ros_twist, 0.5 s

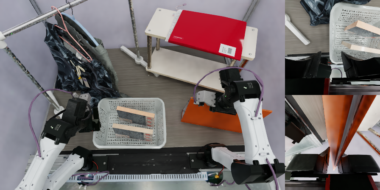R 170 -349 235, 23 -9 -97, 94 -21 25, 20. L 143 256 170, 55 -9 -83, -1 -99 11, 72. Camera -175 4 961, 51 2 -86, -2 -100 -3

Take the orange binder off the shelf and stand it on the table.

right_twist: {linear: {x: -0.001, y: 0.002, z: 0.004}, angular: {x: 0.00, y: -0.02, z: 0.00}}
right_gripper: {position: 0.000}
left_twist: {linear: {x: 0.000, y: 0.000, z: 0.000}, angular: {x: 0.00, y: 0.00, z: 0.00}}
left_gripper: {position: 0.072}
